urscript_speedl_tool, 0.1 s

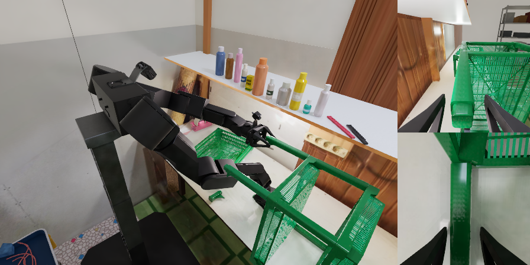R 346 884 640, 33 92 -21, -73 10 -67, 43. L 302 521 690, 67 0 -74, -74 0 -67, 51. Camera 900, 0 56 83, 100 0 0

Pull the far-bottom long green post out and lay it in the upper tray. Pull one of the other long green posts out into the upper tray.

speedl(in_tool([0.000, 0.000, 0.000, 0.00, 0.00, 0.00]), a=5) # right
rq_move(144) # right
speedl(in_tool([0.008, -0.002, 0.000, 0.00, 0.00, 0.00]), a=5) # left
rq_move(123) # left
